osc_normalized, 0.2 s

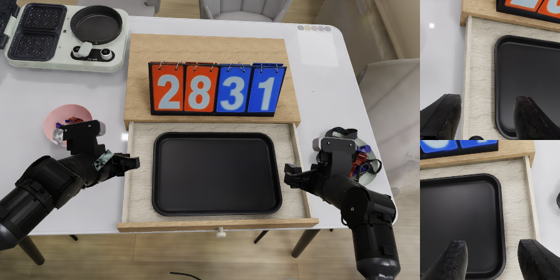R 261 -295 217, 64 8 -76, -3 -99 -12, 41. L 289 117 225, 55 -25 -80, -7 -96 26, 40. Camera -9 -8 869, 47 -11 -88, -6 -99 10

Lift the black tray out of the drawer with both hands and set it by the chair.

[0.118, -0.024, -0.017, 0.082, 0.203, 0.034, 0.23, 0.048, -0.242, -0.111, 0.067, 0.159, 0.015, 0.24]
